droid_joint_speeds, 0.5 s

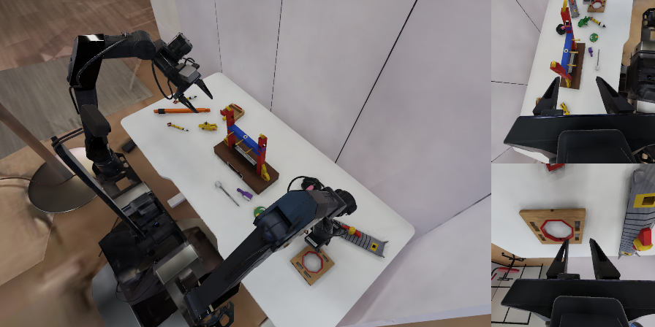R joints -8 135 -90 43 -16 -94, 386 -434 53, -1 -29 -96, 100 -7 1, 39. L joints -17 106 -97 45 -38 55, 349 124 301, 25 -70 -67, -97 -18 -17, 69. Camera 30 -471 900, 37 43 -82, 76 -65 0

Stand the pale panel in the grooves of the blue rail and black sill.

[0.00, 0.00, 0.00, 0.00, 0.00, 0.00, 0.59, 0.00, 0.00, 0.00, 0.00, 0.00, 0.00, 0.27]
